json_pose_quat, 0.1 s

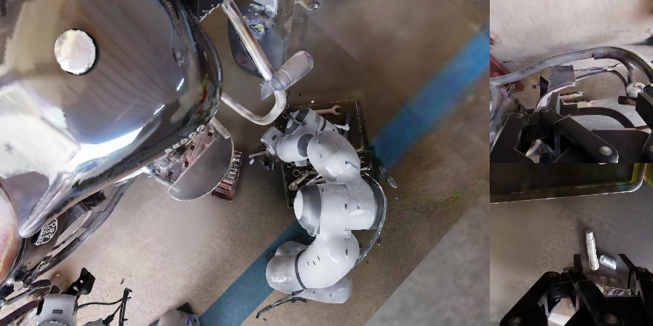R 416 -360 21, 20 29 -94, -89 46 -5, 46. L 348 323 367, 47 1 -88, -2 100 0, 88. Camera 314 -201 1399, 8 -6 -100, -50 -87 1
{"right": {"position": [0.416, -0.360, 0.021], "rotation": [0.164, -0.513, 0.839, 0.072], "gripper": 0.046}, "left": {"position": [0.348, 0.323, 0.367], "rotation": [0.242, -0.011, 0.970, 0.000], "gripper": 0.088}}

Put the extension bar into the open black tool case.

{"right": {"position": [0.422, -0.360, 0.004], "rotation": [0.166, -0.513, 0.840, 0.062]}, "left": {"gripper": 0.089}}
